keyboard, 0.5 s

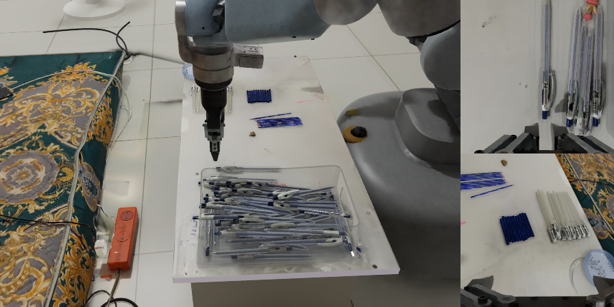R 155 432 1119, -51 78 -36, -85 -41 32, 104. L -34 569 696, -1 100 0, -1 0 -100, 13. Camera 609, 0 63 78, 100 1 0

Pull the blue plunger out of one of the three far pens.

L> f10 x1
